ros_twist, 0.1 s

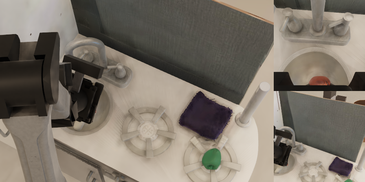R 282 134 1, 60 3 -80, 8 -100 2, 36. Camera -4 -167 971, 37 20 -91, 47 -88 0

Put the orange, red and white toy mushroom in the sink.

twist: {linear: {x: -0.009, y: -0.003, z: -0.040}, angular: {x: 0.00, y: 0.07, z: -0.02}}
gripper: {position: 0.024}
